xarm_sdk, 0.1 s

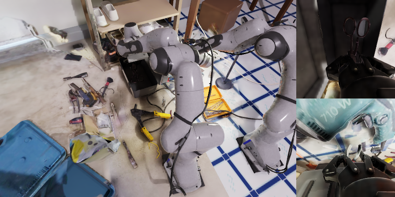R 560 73 57, 2 43 -90, -100 5 0, 54. L 702 355 85, -3 1 -100, -14 99 1, 32. Camera -261 474 1056, 57 -13 -81, -23 -97 0
right.set_servo_cartesian([559.7, 72.9, 57.3, 179.9, 25.3, -93.1])
right.set_gripper_position(517)
left.set_servo_cartesian([701.7, 355.2, 84.6, 179.2, -1.7, -172.0])
left.set_gripper_position(305)

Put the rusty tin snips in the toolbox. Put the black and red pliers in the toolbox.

right.set_servo_cartesian([559.7, 72.9, 57.3, 179.8, 25.3, -93.1])
right.set_gripper_position(138)
left.set_servo_cartesian([712.6, 355.0, 52.0, 180.2, -0.7, -171.7])
left.set_gripper_position(2)
